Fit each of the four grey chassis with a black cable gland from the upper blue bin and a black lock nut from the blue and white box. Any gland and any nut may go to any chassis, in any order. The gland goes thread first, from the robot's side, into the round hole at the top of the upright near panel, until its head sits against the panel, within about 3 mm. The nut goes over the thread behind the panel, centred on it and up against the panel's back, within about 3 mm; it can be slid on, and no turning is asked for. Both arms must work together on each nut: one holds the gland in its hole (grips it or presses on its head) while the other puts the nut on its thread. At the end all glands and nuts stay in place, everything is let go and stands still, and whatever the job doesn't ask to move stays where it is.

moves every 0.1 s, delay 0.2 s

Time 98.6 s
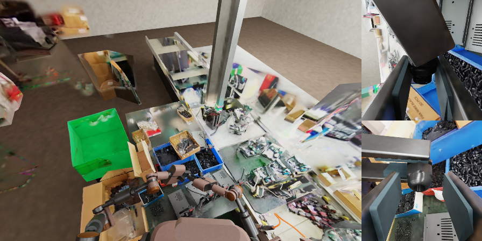C546 R513767383429541557569558544035e609775280 L513767388574557536452582468020e389753324

R500500500501500500490
R500500500500500500490
R500500500500500500490
hold
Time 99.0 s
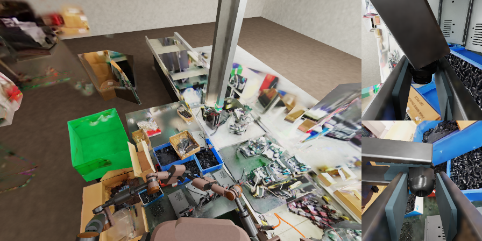C546 R513767383429540558568558544023e609775281 L512767388573557536452582468020e389753324

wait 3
L500500500500500500514
L500500500500500500514
L500500500501501500506
hold
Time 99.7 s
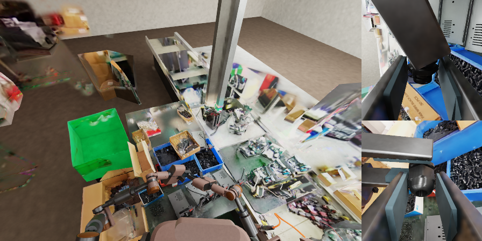C546 R513767383429540558568558544023e609775281 L512767388573557536452582468030e389753324

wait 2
R501500499 L499499500
R502501499 L497499500500499500500
R513502499 L490497498499498500500e500508490
R523502498 L484495496499498499500e496508486
